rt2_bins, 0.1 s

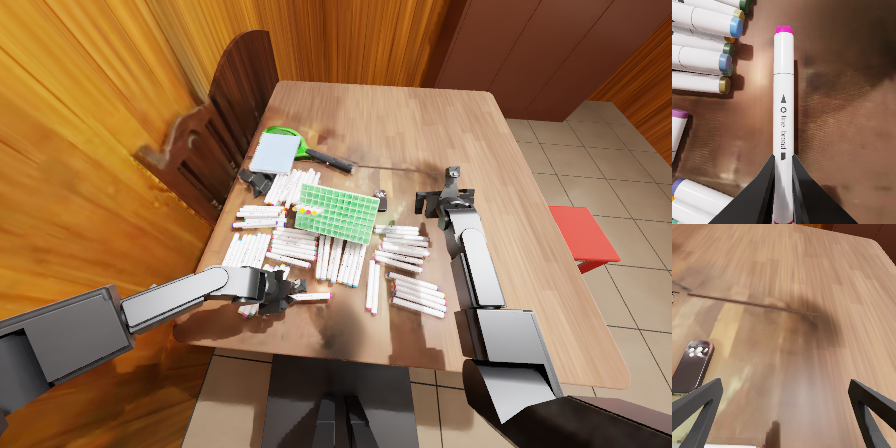R 612 -277 144, 85 -11 -51, -4 -99 15, 99. L 337 141 32, 3 -46 -89, -100 -5 -1, 12. Base. Camera 220 23 646, 50 0 -87, 0 -100 0

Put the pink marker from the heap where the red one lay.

0 128 128 128 128 128 128 2 128 128 126 128 128 128 255 128 128 128
